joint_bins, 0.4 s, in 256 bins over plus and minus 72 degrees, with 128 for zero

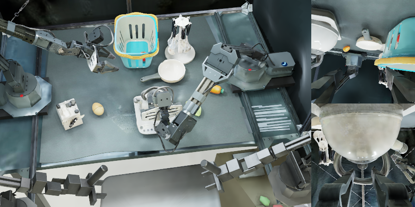R joints 42 49 -22 -64 118 129, -143 -49 133, 99 11 -13, -10 99 2, 28. L joints 0 -19 57 -18 -7 10, 17 91 158, 4 -85 -53, 99 12 -11, 63. Camera -985 67 1247, 58 -8 -81, -14 -99 0

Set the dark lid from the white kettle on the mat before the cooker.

127 127 130 128 127 129 113 128 128 128 128 128 128 253
